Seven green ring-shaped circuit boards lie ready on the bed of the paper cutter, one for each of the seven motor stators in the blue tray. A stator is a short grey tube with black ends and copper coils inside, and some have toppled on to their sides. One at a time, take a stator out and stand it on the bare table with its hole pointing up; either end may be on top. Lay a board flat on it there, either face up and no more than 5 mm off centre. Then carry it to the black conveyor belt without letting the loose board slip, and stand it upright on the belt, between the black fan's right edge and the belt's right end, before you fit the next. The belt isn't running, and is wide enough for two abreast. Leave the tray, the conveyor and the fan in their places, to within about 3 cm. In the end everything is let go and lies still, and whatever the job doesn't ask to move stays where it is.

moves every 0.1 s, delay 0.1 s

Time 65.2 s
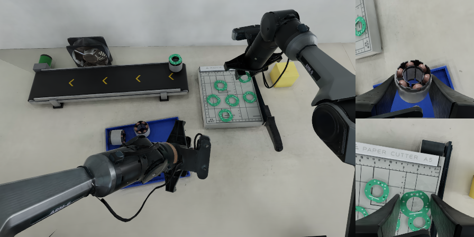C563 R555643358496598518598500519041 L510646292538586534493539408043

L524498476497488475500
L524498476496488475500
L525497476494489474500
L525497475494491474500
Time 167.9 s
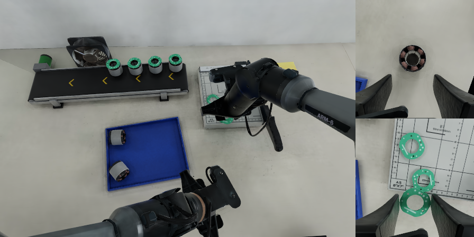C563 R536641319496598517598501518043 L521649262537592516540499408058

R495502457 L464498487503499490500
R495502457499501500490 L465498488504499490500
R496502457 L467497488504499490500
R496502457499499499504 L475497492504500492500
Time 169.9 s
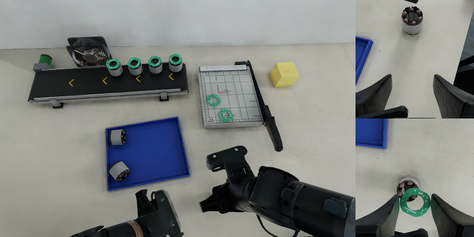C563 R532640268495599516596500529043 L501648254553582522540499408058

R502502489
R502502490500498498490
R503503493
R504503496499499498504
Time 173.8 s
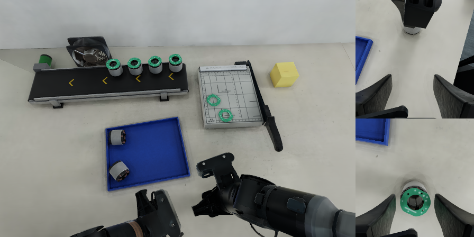C563 R529648268496599516595499531053 L501648254552582522540499408058

R506461511500502500500
R509460513
R514465519499503499500 L504500502
R518470524499503499500 L508500504
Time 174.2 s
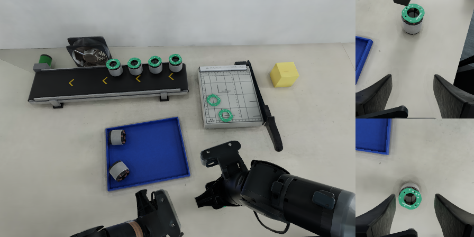C563 R531638272496599517595498530053 L501648254552582522540499408058

R521471528499503499500 L512499505
R515478520 L512499504
R516485522498501500500 L519500507
R519489526498502500500 L528500511
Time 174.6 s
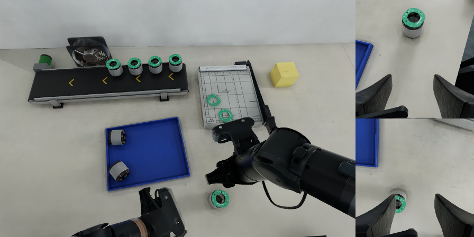C563 R537631281499599516596497526053 L504648255552582522540499408058

R522491532 L535499513
R517494523 L527499510
R517498524498500501500 L526499509
R519501527497499501500 L529500510
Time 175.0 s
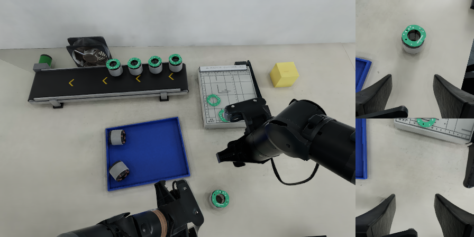C563 R544630291499599515597497524053 L513648259552582522540499409058

R522502533497499502500 L535499513
R515501524 L527499510
R513504521499498502500 L518500506
R511507519 L512502504
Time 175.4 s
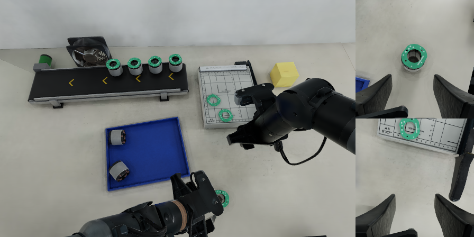C563 R549631299499599512597498525053 L521647263552582522541499409058

R512508520500497501500 L511502503
R509507520501498502500 L511501503
R506504518502498502500 L510500502
R504502515502499502500 L508500502
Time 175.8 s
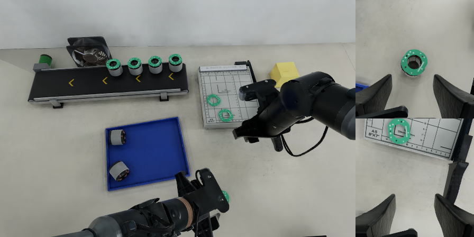C563 R554635305499599510596499527053 L523647264552582522541499409058

R503502513 L506501501
R502502511 L505501501
R501502511501499502500 L504501500
R501501511 L504501500
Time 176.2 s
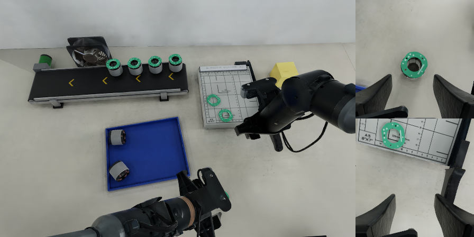C563 R556637307498599510596499528053 L524648264552583522541499409058

R502501511 L504501500
R501500509 L504500500
R500498507 L503500500
R498497506
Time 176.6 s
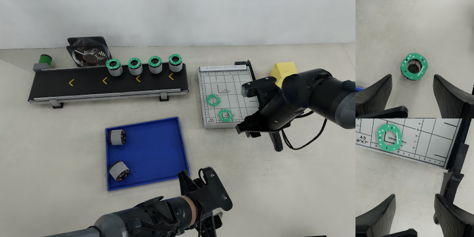C563 R556639309498600510596499528053 L525648265552582522541499409058

R498496505
R498496505
R498496505
R498497504
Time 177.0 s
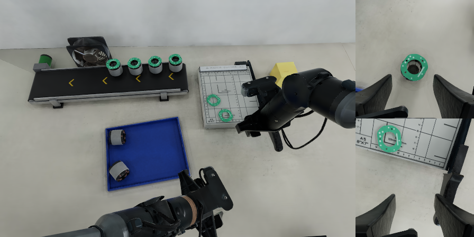C563 R556638309497599510596500528053 L525648265552582522541499409058

R499498502
hold
hold
hold
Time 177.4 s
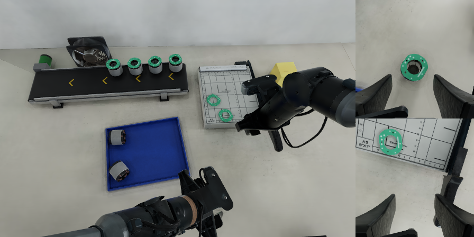C563 R556638310497599511596500528053 L525648265552582522541499409058

L503505501
L507509502
L513517504
L519522506
L518519506
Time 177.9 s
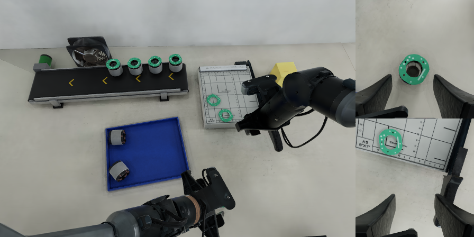C563 R556638310496599511596500528053 L527652265551584522541499409058

L514514505
L508506503
L505501502
L503498502
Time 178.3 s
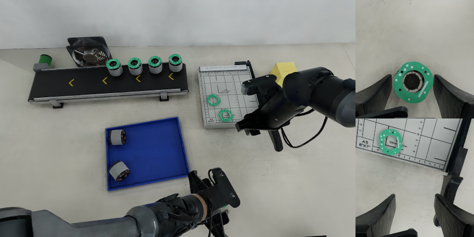C563 R556638310496599511596500528053 L530658267551584522541499409058

L503497502
L503498501
L502498501
hold
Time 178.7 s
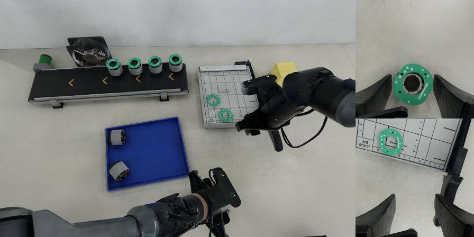C563 R556638310496599511596500528053 L531657267552583522541499409058

hold
L500500500500500500479
L500500500500500500479
L500500500500500500491
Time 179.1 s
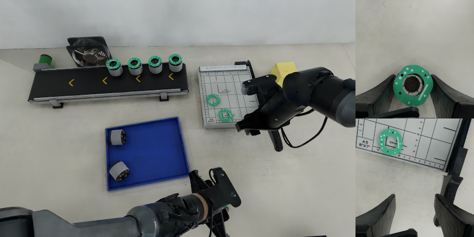C563 R556638310496599511596500528053 L531657267552583522540499409044

L499500500500500501494
L500500500500500501494
L500500500500500501494
L500494500500500500504
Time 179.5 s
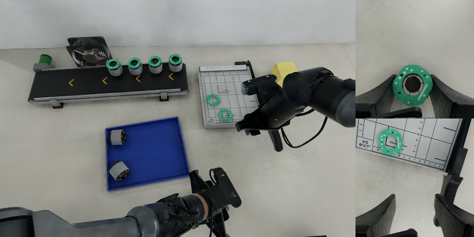C563 R556638310496599511596500528053 L531657267552583522540499409044

L499488500
L499474500
L500459500
L502458502
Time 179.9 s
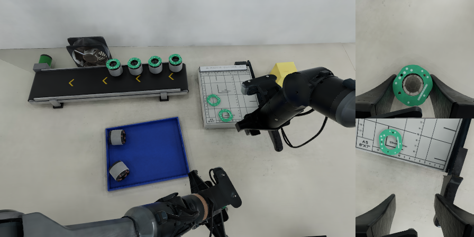C563 R556638310496599511596500528053 L530653266550584521540499408044

L504464504
L503477503
L502486502
L502490502
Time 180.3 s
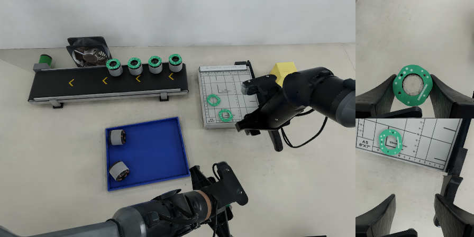C563 R556638310496599511596500528053 L530646266550584521540499408044

L503490502
L503490502
L503492502
L502495501
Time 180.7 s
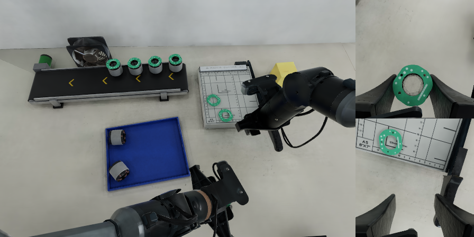C563 R556638310496599511596500528053 L531645267551583522540499409044

L501497501
hold
hold
hold
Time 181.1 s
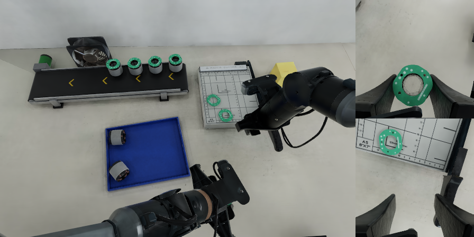C563 R556638310496599511596500528053 L531644267551583522540499409044

hold
L497500508500498500500
L494499515499495500500
L489498526499492500500
L485497536499489501500
L484497539499488501500
L483497540499487501500
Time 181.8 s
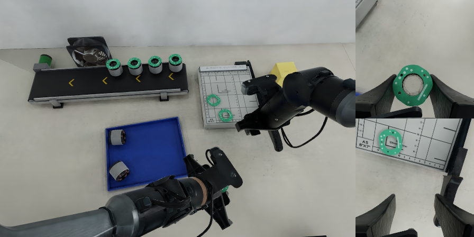C563 R556638310496599511596500528053 L527643277549583527550498414044

L483498540499486500500
L482499541499486501500
L486501530499490501500
L486503530499490501500
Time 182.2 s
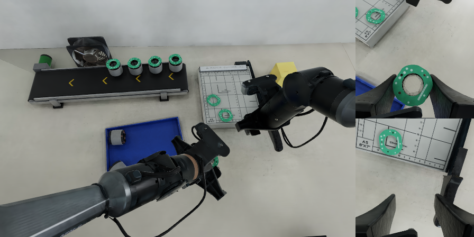C563 R556638310496599511596500528053 L522640290545582534563498422044

L484504532498490502500
L482504538498488502500
L485504529498491502500
L486504529498490501500
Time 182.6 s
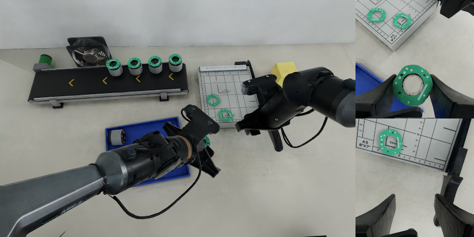C563 R556638310496599511596500528053 L517639301541583539571498430044

L484505532499490502500
L483504538499488501500
L485504529499490501500
L485504529498490502500
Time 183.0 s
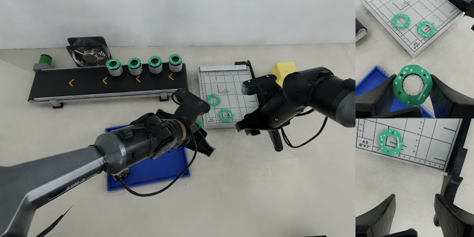C563 R556638310496599511596500528053 L513639310537583543578498437044

L484504533498490502500
L483504538498489502500
L485505529499491501500
L484505529499491501500
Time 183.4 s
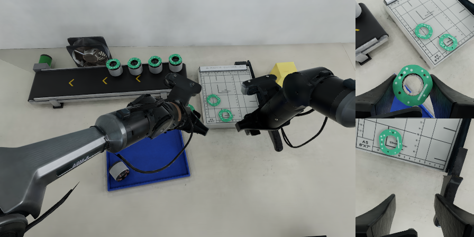C563 R556638310496599511596500528053 L509638321531583546585498447044

L483504532499490502500
L482503538499489502500
L485504529499491501500
L484504529499491501500
